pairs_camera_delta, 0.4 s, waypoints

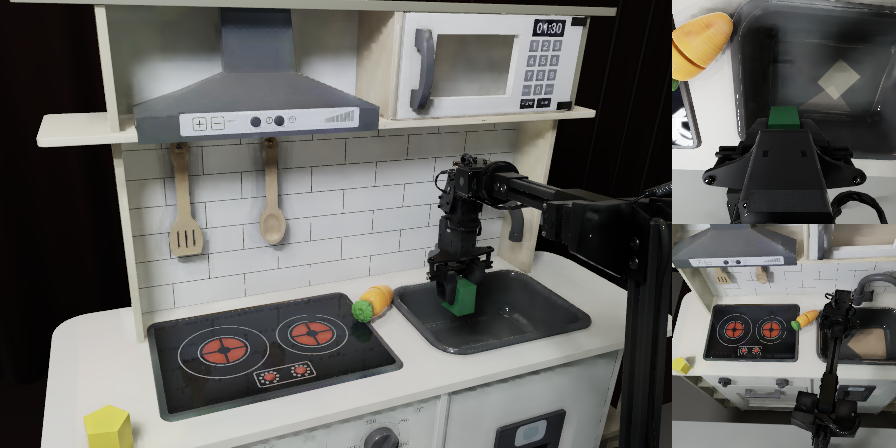R 161 88 740, 0 94 35, 90 -15 40, 26. Camera 401, 3 -93 -37

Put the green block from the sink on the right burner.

position x=-99 y=-12 z=-31 rotation rx=+1.8 ry=-27.6 rz=-9.8 grip=-26
